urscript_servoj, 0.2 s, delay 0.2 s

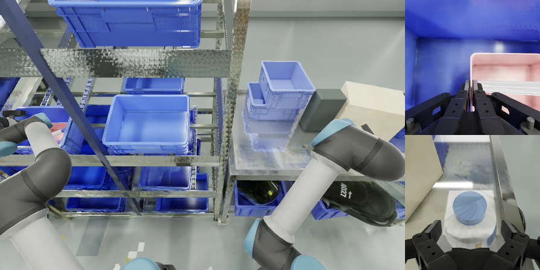R joints -224 -40 85 -171 -121 35, 584 -810 71, 0 -73 -69, -100 0 0, 85. L joints -136 -31 42 -123 -117 39, 644 916 160, 56 -9 -83, -2 -100 9, 3. Camera -74 65 946, 66 0 -75, 0 -100 0
servoj([-3.9112, -0.7023, 1.4803, -2.9860, -2.1206, 0.6171]) # right
rq_move(1) # right
servoj([-2.3667, -0.5360, 0.7283, -2.1484, -2.0398, 0.6728]) # left
rq_move(245) # left

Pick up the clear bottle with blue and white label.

servoj([-3.9129, -0.6936, 1.4734, -2.9898, -2.1181, 0.6153]) # right
rq_move(0) # right
servoj([-2.3680, -0.5239, 0.7276, -2.1559, -2.0394, 0.6719]) # left
rq_move(255) # left
